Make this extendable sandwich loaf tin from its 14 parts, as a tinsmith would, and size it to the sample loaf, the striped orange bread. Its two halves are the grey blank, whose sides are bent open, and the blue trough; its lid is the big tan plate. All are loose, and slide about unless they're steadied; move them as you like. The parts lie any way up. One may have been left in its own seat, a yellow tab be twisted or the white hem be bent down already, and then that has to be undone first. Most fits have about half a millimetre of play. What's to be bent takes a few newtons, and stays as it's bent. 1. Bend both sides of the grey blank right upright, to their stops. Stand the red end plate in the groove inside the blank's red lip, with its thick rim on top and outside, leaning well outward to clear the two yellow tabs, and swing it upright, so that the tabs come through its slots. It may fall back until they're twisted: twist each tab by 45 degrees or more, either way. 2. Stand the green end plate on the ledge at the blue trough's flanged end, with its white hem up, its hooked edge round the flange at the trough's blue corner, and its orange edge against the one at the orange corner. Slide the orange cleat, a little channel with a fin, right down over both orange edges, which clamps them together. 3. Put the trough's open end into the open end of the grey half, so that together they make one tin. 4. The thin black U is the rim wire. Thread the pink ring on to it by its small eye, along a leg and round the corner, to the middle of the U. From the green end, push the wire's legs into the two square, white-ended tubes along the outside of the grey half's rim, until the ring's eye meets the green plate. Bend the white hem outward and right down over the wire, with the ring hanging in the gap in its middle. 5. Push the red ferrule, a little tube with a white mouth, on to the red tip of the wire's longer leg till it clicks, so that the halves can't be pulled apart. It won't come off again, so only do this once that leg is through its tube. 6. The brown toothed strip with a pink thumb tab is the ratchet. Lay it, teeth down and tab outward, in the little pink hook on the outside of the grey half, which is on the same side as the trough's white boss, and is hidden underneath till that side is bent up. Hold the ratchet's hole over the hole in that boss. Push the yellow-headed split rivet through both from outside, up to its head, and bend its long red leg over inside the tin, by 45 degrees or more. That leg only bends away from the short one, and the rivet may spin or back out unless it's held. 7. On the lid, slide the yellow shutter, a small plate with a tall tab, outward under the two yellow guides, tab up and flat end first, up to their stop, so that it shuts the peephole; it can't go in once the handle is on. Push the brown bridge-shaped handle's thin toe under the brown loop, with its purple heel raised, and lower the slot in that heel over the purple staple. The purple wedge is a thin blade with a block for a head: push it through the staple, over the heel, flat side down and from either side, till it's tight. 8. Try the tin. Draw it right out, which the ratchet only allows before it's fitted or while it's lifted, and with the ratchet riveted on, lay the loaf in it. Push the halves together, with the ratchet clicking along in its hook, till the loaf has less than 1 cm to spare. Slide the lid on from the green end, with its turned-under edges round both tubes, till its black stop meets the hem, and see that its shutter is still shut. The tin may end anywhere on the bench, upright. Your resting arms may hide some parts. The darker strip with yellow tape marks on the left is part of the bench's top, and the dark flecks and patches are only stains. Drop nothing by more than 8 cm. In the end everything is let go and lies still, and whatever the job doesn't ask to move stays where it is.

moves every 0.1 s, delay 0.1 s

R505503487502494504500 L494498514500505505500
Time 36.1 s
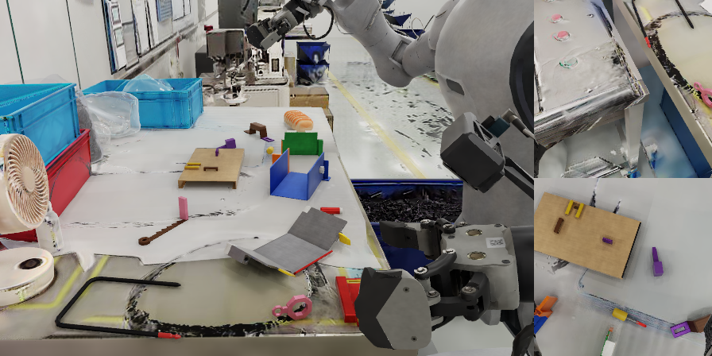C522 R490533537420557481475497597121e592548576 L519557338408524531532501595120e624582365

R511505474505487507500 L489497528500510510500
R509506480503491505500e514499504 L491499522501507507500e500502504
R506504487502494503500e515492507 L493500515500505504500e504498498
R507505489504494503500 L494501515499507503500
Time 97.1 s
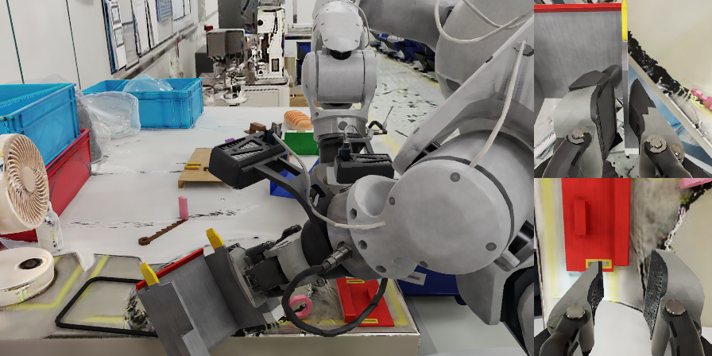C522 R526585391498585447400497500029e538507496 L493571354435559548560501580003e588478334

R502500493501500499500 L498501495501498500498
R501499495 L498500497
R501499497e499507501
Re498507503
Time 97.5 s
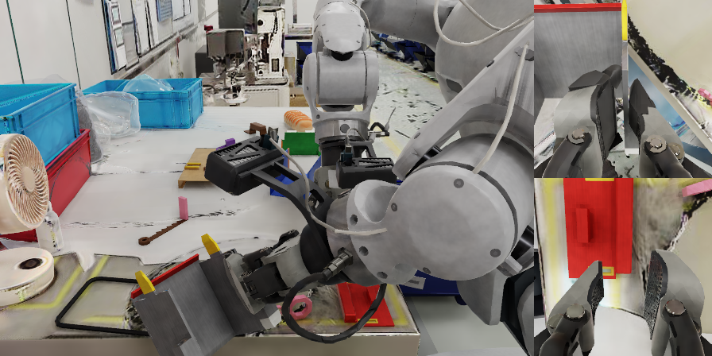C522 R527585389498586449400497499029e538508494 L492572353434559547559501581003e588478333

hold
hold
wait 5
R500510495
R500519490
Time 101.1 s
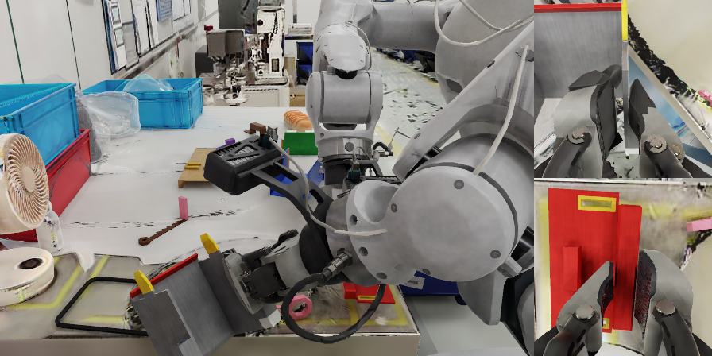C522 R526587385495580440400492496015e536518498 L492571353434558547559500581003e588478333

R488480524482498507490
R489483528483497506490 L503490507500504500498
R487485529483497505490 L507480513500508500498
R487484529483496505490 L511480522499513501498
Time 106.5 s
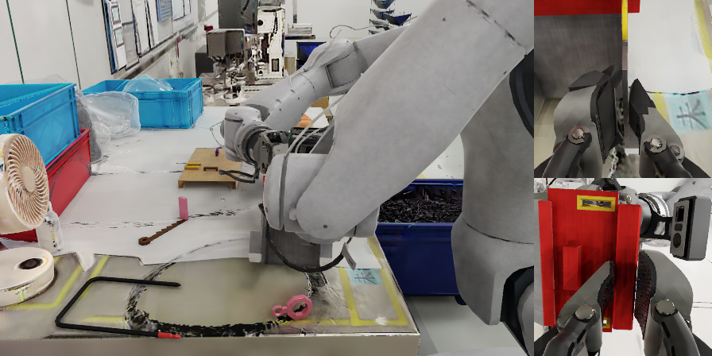C522 R512567420542496409503400506015e540543530 L521583403509558581599500489003e563485345

R499500496507500500490
R499499498505500500490
hold
hold
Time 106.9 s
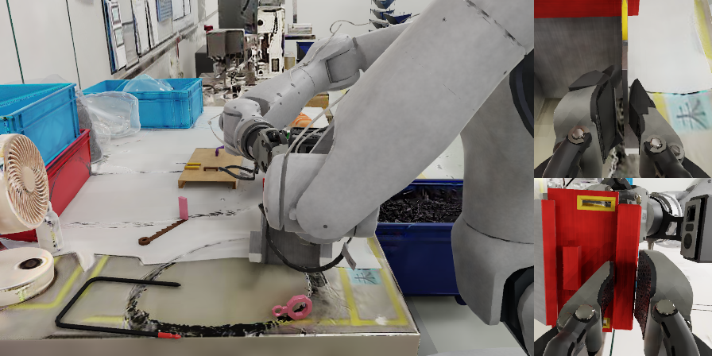C522 R512567419542501409502400500015e540541530 L521583403509558581599500489003e563485345

hold
hold
hold
R499500500
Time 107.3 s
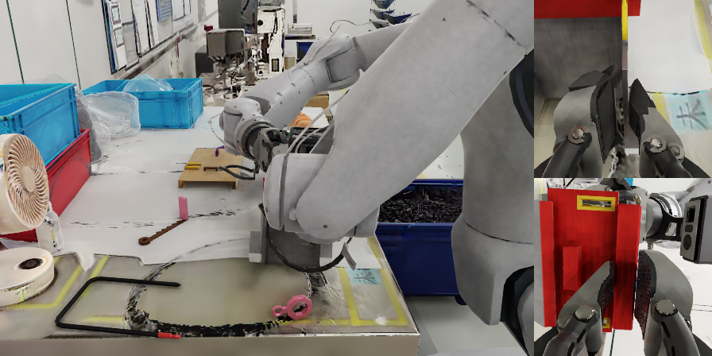C522 R512566419542501409503400500015e540540530 L521583403509558581599500489003e563485345

hold
R499501499502501500490
R499501499504501500490
R500499499505500500490
R499499498505499500490
R499499497505499500490
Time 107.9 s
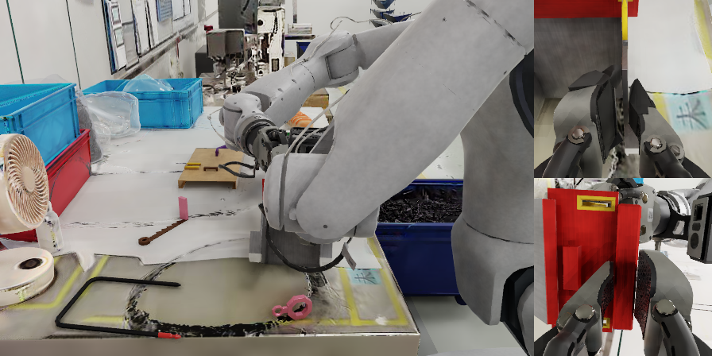C522 R512567418541507409502400493015e539538530 L521583403509558581599500489003e563485345

R500500497505500500490
R501499497505500500490
R501499497505500500490
R500499497504500500490
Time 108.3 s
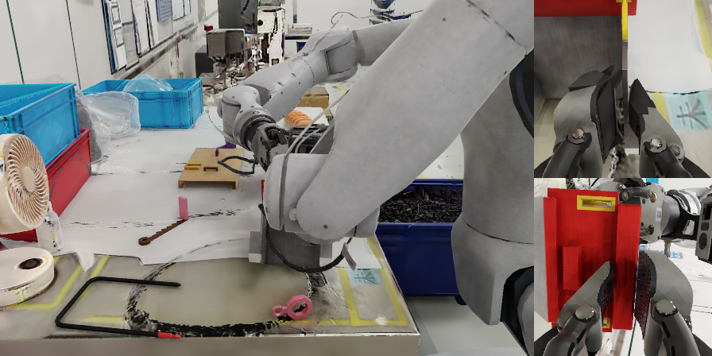C522 R512567418541514410501401486015e538536529 L521583403509558581599500489003e563485345

R500500496506500499490
R500500496507499499490
R500499495508499500490
R500499494510500500490
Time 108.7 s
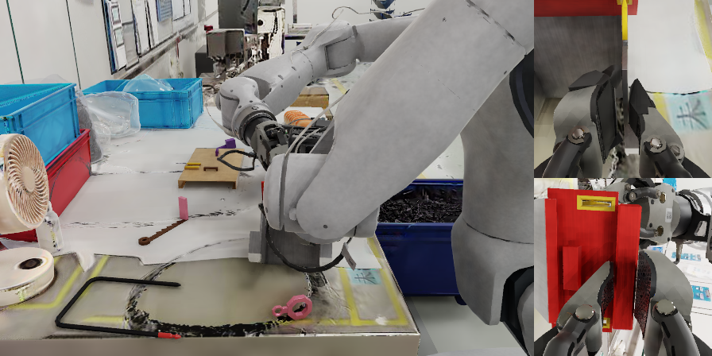C522 R512567416542522412499403476015e537532528 L521583403509558581599500489003e563485345

R500500494510500500490
R500500494510499500490
R500501494511499499490
R500501493512500499490
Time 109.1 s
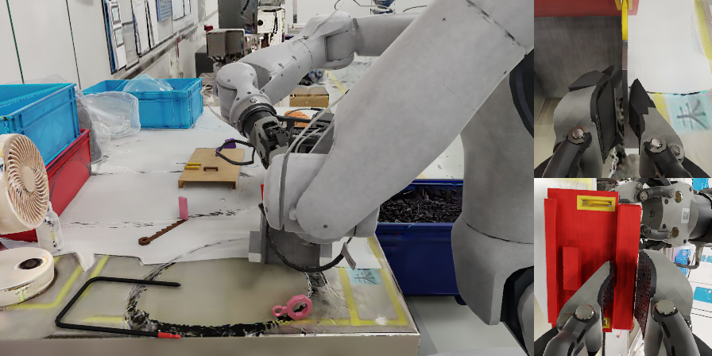C522 R511567414543534416498408461015e536527525 L521583403509558581599500489003e563485345

R500501495509500500490
R500501495508499500490
R500502494510500499490
R499501495508500500490
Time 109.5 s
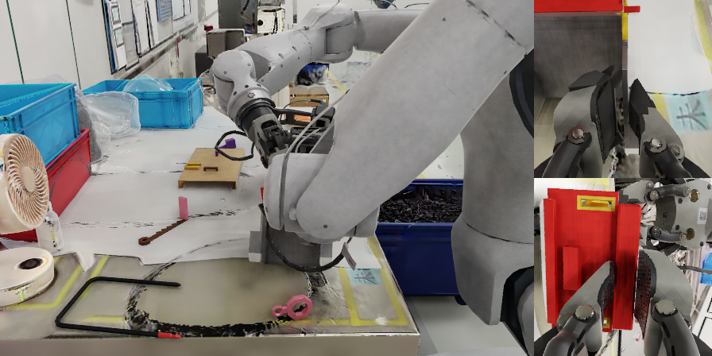C522 R511568412543545422496415448015e535523520 L521583403509558581599500489003e563485345

R500501495509499500490
R500502494511499499490
R500501495509500500490
R500502495508500500490
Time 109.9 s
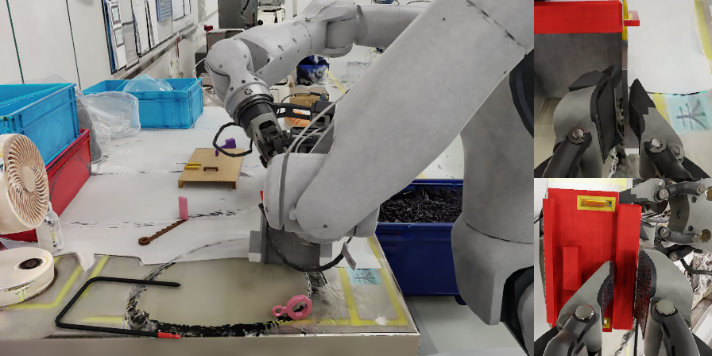C522 R511569411544554429495422438015e535519513 L521583403509558581599500489003e563485345

R500503495510499499490
R499503495509499500490
R499503495509500500490
R500503495510500499490
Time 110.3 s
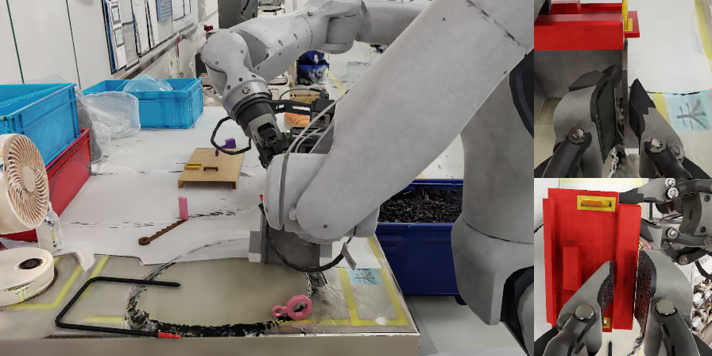C522 R511570409545562436493431428015e535516506 L521583403509558581599500489003e563485345

R500502496508500500490
R500503495509499500490
R500503495511499499490
R500503494509500500490
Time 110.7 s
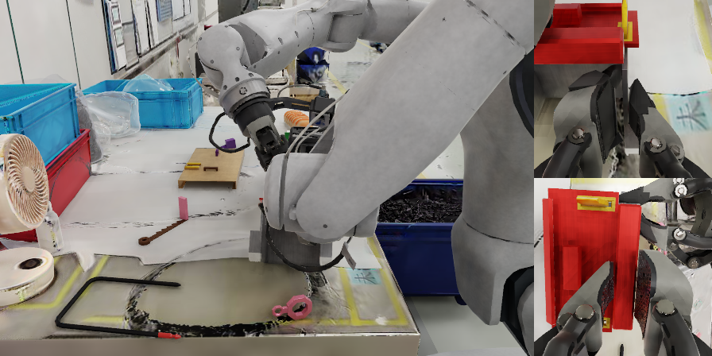C522 R511571408547569446493442419015e536514499 L521583403509558581599500489003e563485345

R500501496504500501490
R500500498
hold
hold
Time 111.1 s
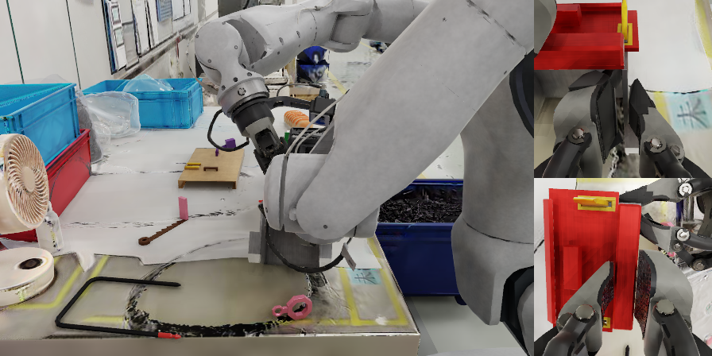C522 R510571407547572448493445417015e537514494 L521583402509558581599500489003e563485345

hold
R501500499500500500514
R501500499500500500513
R500500499500500500511
hold
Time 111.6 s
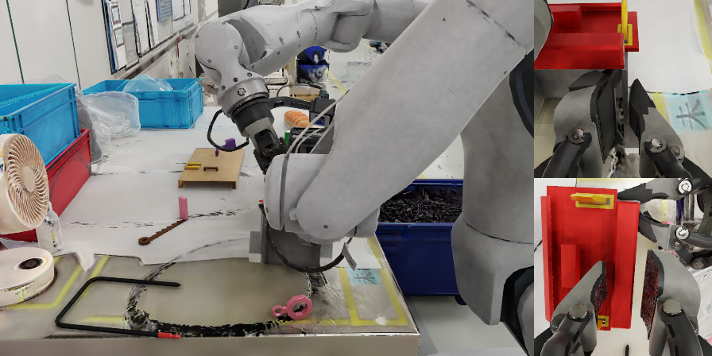C522 R510571407547572448493445417026e537514494 L521583403509558581599500489003e563485345

hold
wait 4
R495492506
R491484512
R491476527500498508500
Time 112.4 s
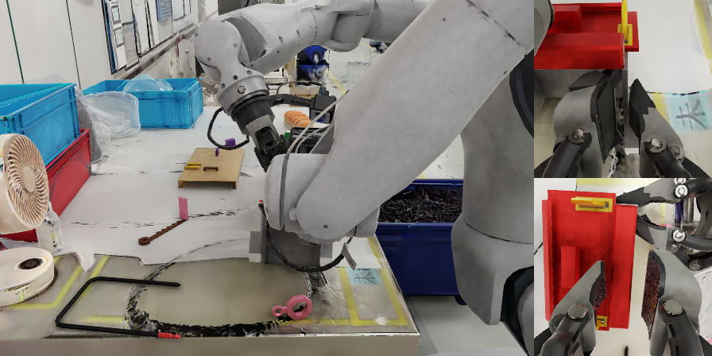C522 R510568409548571449493445417026e537511498 L521583403509558581599500489003e563485345

R495472541501496515500
R501474544501497517500
R504482540501499517500
R506490528501500511500
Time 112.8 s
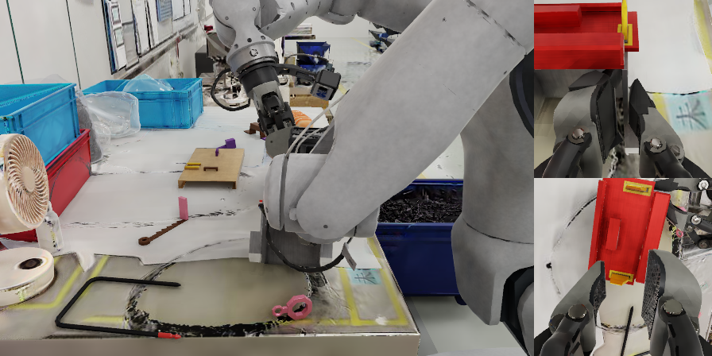C522 R510561424532582453508448415026e538500513 L521583403509558581599500489003e563485345

R508494516499501512490
R511499508498502516490e511483531
R520503494496501517493e508488523
R519508484495501516500
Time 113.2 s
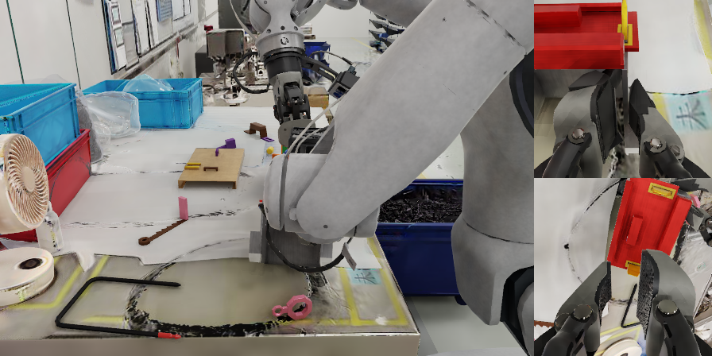C522 R514561426512586450517449416017e541495525 L521583403509558581599500489003e563485345

R518507485496500510500
R513509488497499506500
R508510488497499505500e499499495
R509510488497498504500e499498493
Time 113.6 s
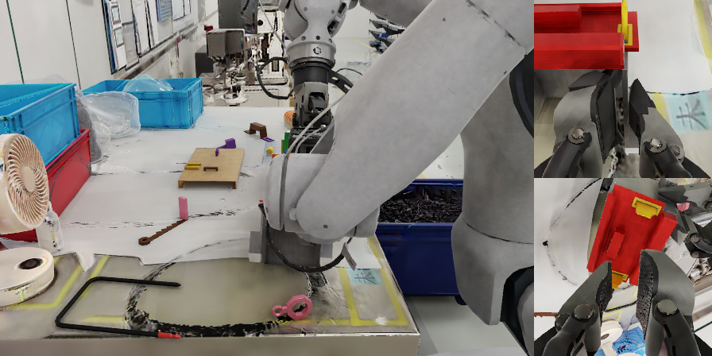C522 R519564420502584445523446419017e541495527 L521583403509558581599500489003e563485345

R507509491499498504500
R505507492499499503500
R504506493499499503500
R504505495
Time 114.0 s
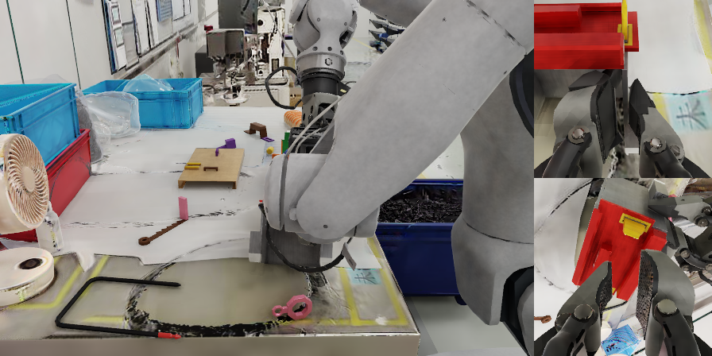C522 R521567417499583444527447420017e541495525 L521583403509558581599500489003e563485345

R504504495499500502500
R503504495
R505504495499499501500
R504503495
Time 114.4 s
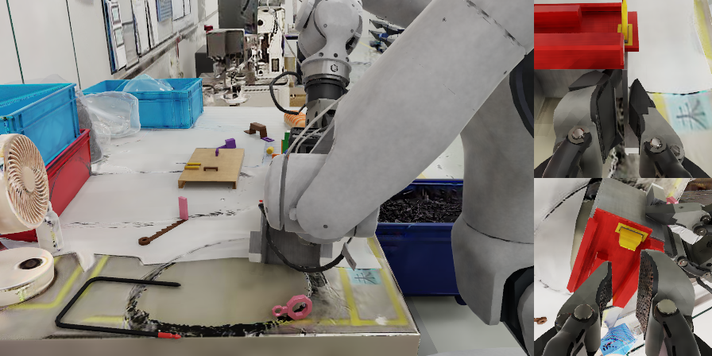C522 R522569415497583444528447420017e541495524 L521583403509558581599500489003e563485345

R503502496500480514500e504487494
R501500498501462526500e508478491
R499502503504457530500
R499501503504458530500
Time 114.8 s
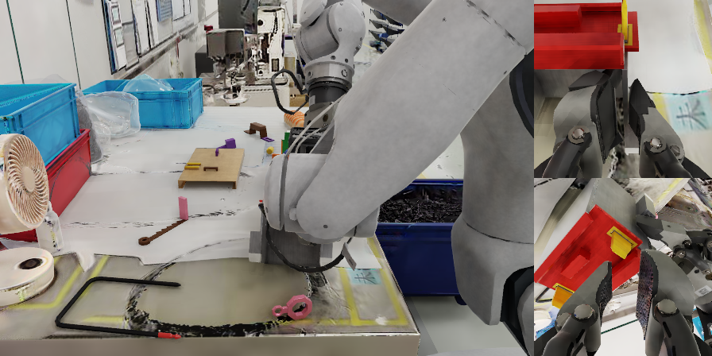C522 R523569414497582443573463443017e542491521 L521583403509558581599500489003e563485345

R499501502504458530500
R499501502504457530500
R499501502502476517500
R498500501500495504500
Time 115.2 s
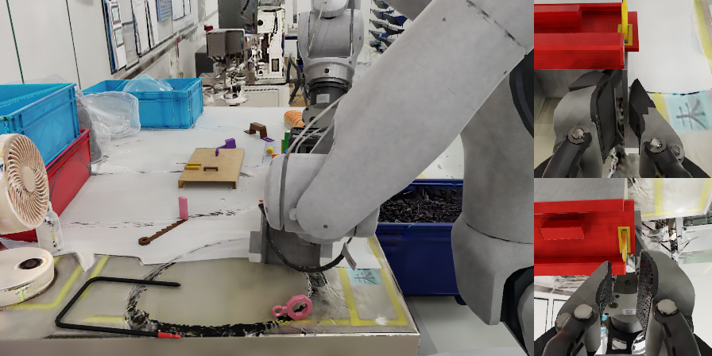C522 R522570415496584446599498489017e545485518 L521583403509558581599500489003e563485345

hold
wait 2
R500503497
R500507495
R500509495
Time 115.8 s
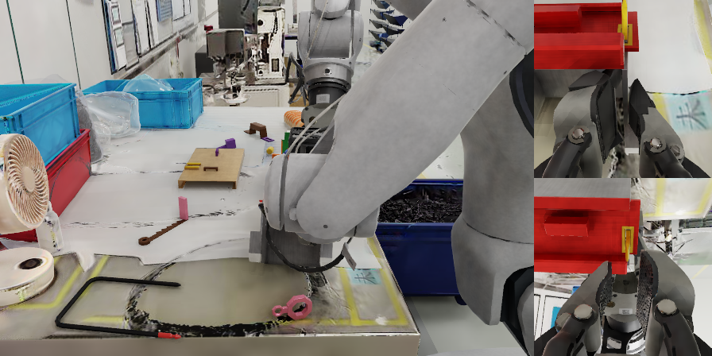C522 R522570414496584446599498489017e545485517 L521583403509558581599500489003e563485345

R500508496
R500506497501500500500
R500505497
R500505497
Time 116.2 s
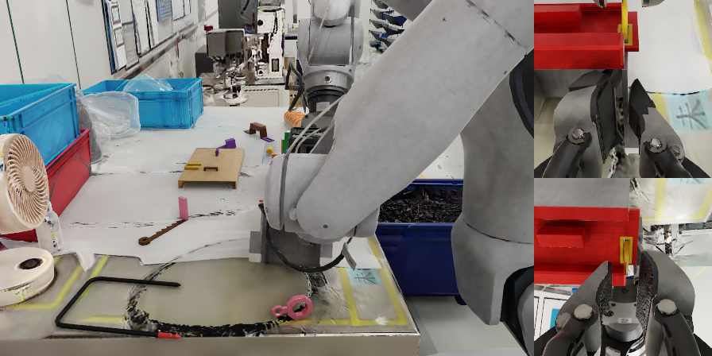C522 R522573412496584446599498489017e544486515 L521583403509558581599500489003e563485345

R500506497
R500505497
R500503498500500500484
R500501499500500500484
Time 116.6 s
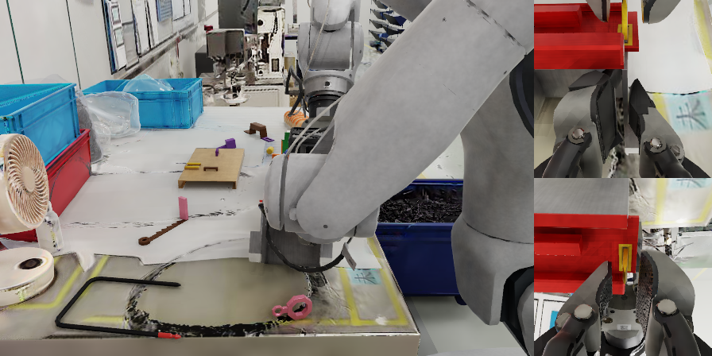C522 R522574411496584446599498489008e543487514 L521583403509558581599500489003e563485345

R499501500500500500493
hold
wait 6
R500500500500507496498
R500500500500513492498
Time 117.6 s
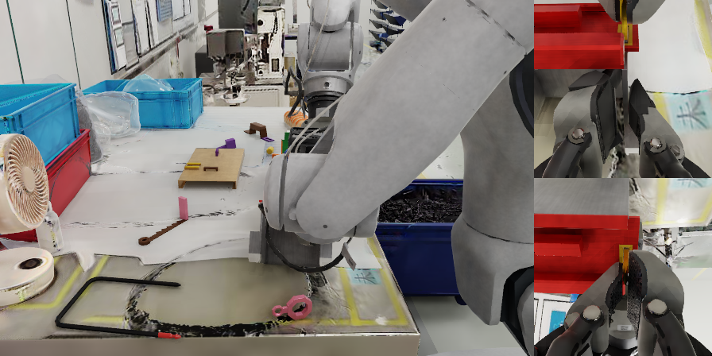C522 R522574411496584446599495485003e543487514 L521583402509558581599500489003e563485345

R501499500499515490498
R501499500499515490498
R501499500499515490498
R501499499499515490498
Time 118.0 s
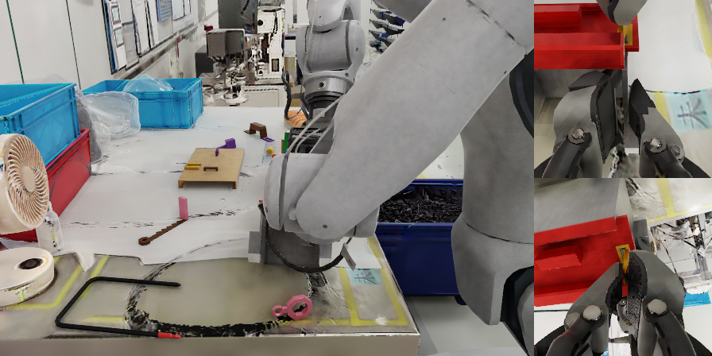C522 R522574411496584446592482464003e542489515 L521583402509558581599500489003e563485345

R501499499499515489498
R501499499498515489498
R501499500498515490498
R501499500499515490498
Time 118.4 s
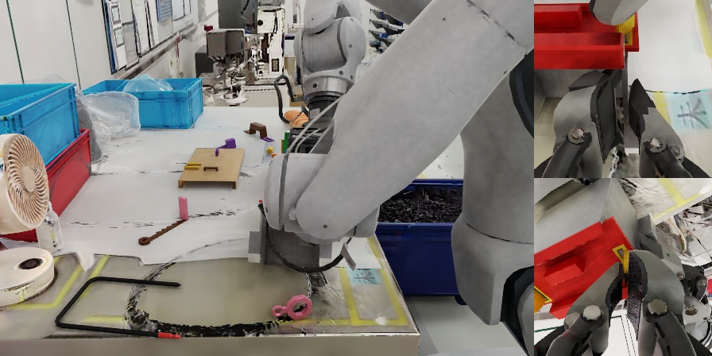C522 R522574411496584445578468446003e541492516 L521583402509558581599500489003e563485345

R501499499499515490498
R501499499498515490498
R501499499498515490498
R501499499498515490498
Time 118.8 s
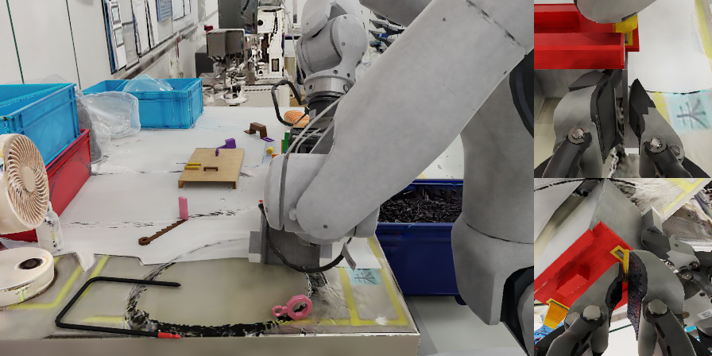C522 R522574411496583445558457431003e540495518 L521583402509558581599500489003e563485345

R501499499498514490498
R501499499498514490498
R501499499499509493498
R501499499500502498498
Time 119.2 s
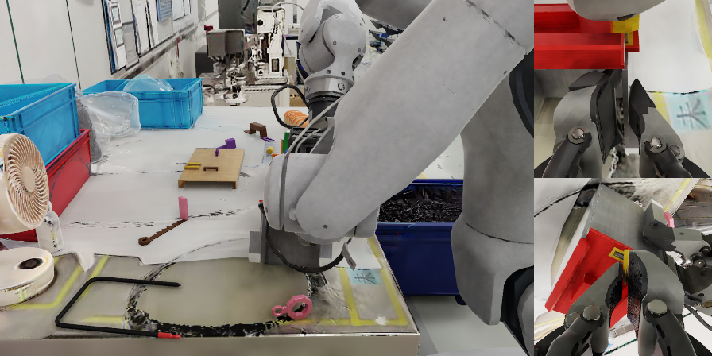C522 R522574411496583444539450423003e539499520 L521583402509558581599500489003e563485345

hold
hold
hold
R501499499499500500514
R501499499499500500510
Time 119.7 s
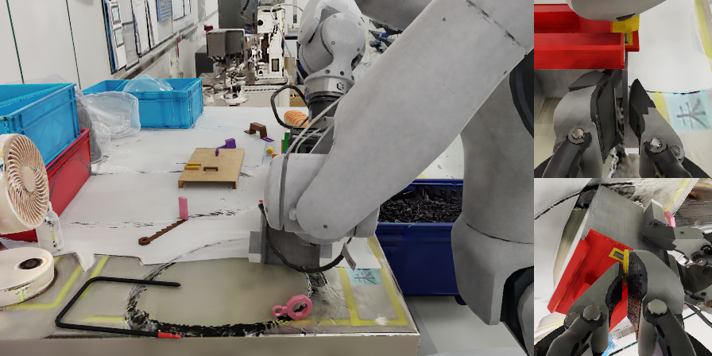C522 R522574411496583444539450423005e538499520 L521583403509558581599500489003e563485345

R501499499500500500507
hold
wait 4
R500492506
R500484511
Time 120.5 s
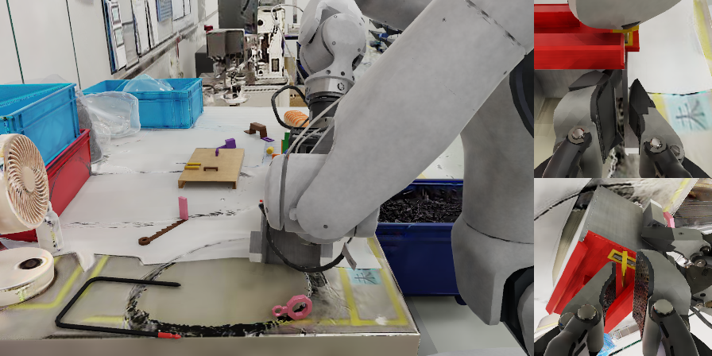C522 R523573411496583444539450423012e539498520 L521583403509558581599500489003e563485345

R494485510500495504500
R489490507500489507500
R485497506501487509500
R482500505502487511500
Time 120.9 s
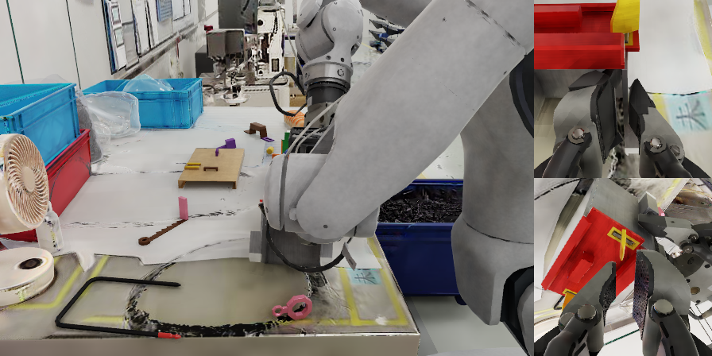C522 R520569414497582443554453430012e540495522 L521583403509558581599500489003e563485345

R483501504502486511500
R485501503502485510500
R483502504501486510500
R483502503501486510500
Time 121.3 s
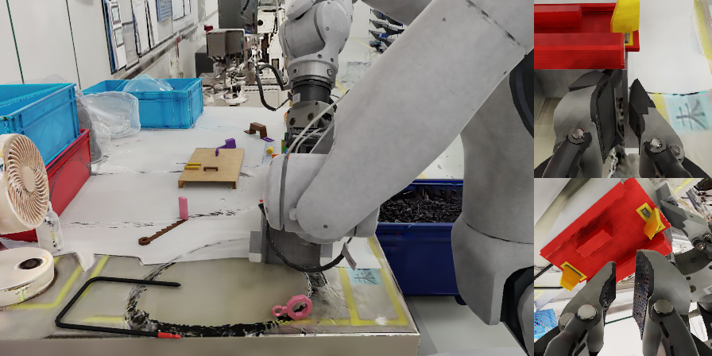C522 R515569415497583444574464443012e541492521 L521583403509558581599500489003e563485345

R484502504502486510505
R484501503502486511505
R485501503502486511500
R485501503502486510500
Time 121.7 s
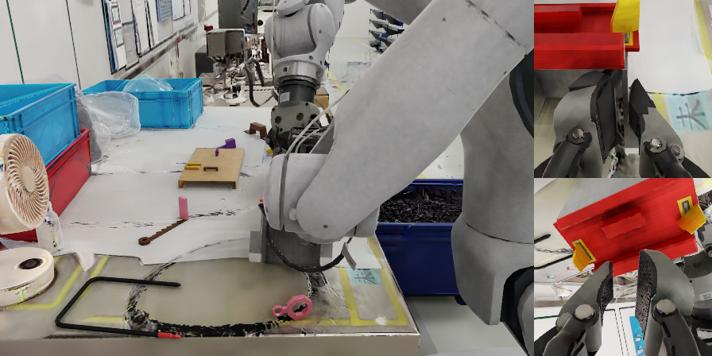C522 R509569416496584445589478460016e542491519 L521583403509558581599500489003e563485345

R485501503501487509500
R486502503501489508500
R489502503501491506500
R494501502501496503500
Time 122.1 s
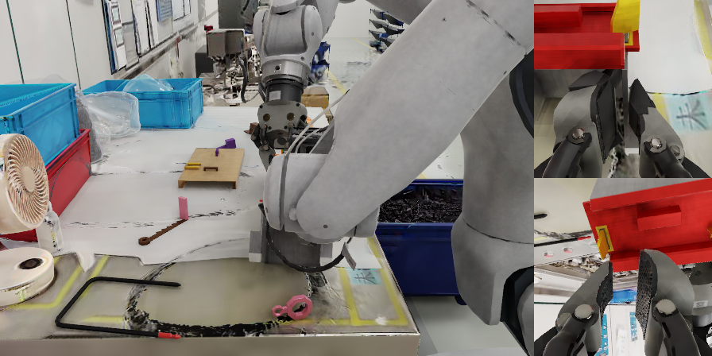C522 R504569417497584446597489477016e541491517 L521583403509558581599500489003e563485345

R495502501501497503500
R494502501501494504500
R492501502500493505500
R492502502500494505500
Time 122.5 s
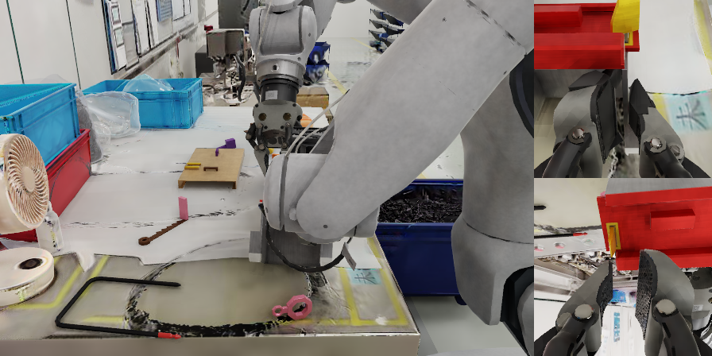C522 R502569417496584446599495484016e541491516 L521583403509558581599500489003e563485345

R494503502501496503500
R496502502
R498502501
R499502502
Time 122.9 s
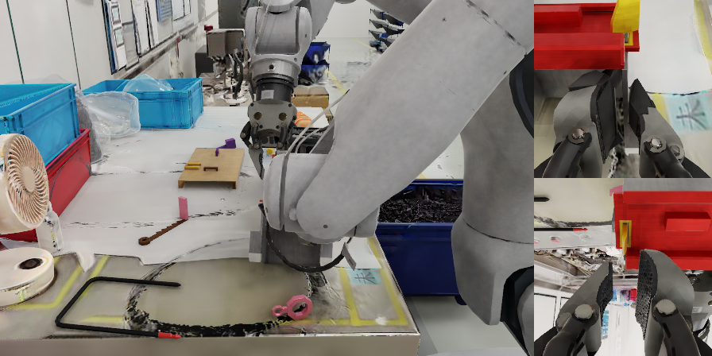C522 R501569417496584446599497488016e541491516 L521583403509558581599500489003e563485345

R499502502
R500502502
R499502502
R499502502
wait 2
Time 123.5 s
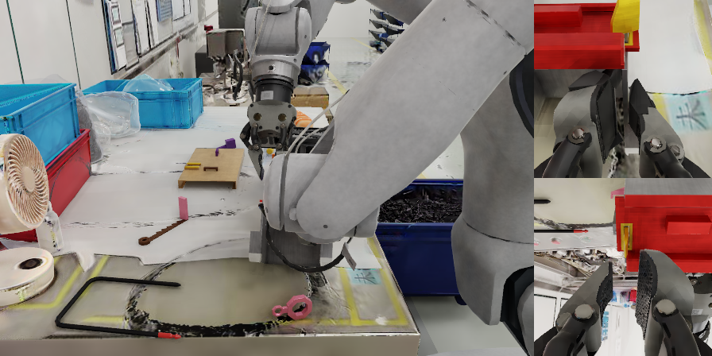C522 R501569417496585447599497488016e541491516 L521583403509558581599500489003e563485345

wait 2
R500504497
R500507496
R500509495
R500507495
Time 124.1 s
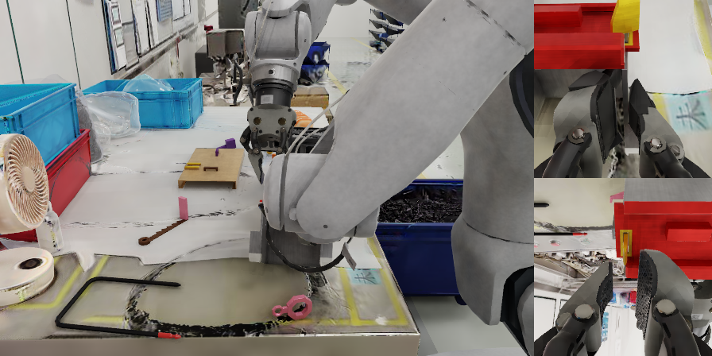C522 R501571416496585447599497488016e541492515 L521583403509558581599500489003e563485345

R500506496
R499504497
R499505497
R499505496
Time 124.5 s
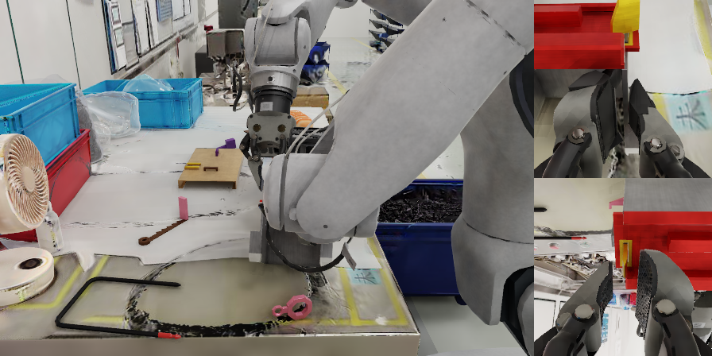C522 R500573415496585447599497488016e540494514 L521583403509558581599500489003e563485345

R500505496
R500502497500500500484
R500500498500500500484
R500500499500500500493
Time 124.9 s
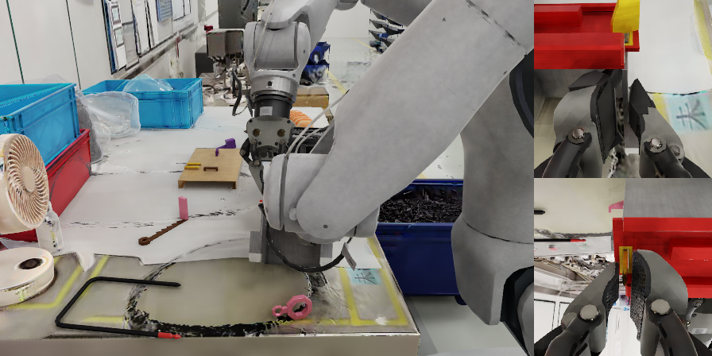C522 R500575415496585447599497488003e540494513 L521583403509558581599500489003e563485345

hold
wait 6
R500500500499506496498
R500499499499512491498
R500500499499515490498
